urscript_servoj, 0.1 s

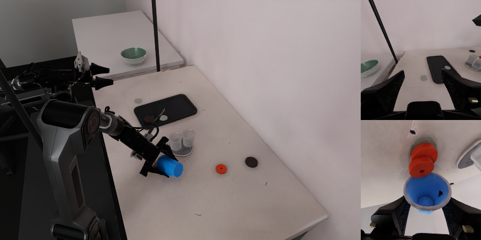R joints 54 107 -46 -63 60 -19, 289 -167 54, 59 -43 -68, 76 57 30, 58. L joints -2 -1 1 5 17 -7, 184 294 165, 97 0 -26, 0 -100 0, 94. Camera 142 -600 702, 29 67 -69, 92 -39 0
servoj([0.9503, 1.8601, -0.8060, -1.0921, 1.0419, -0.3235]) # right
rq_move(96) # right
servoj([-0.0333, -0.0098, 0.0231, 0.0789, 0.3023, -0.1142]) # left
rq_move(0) # left

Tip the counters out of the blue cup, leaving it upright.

servoj([0.9716, 1.9136, -0.7788, -1.1837, 1.1933, -0.2913]) # right
rq_move(146) # right
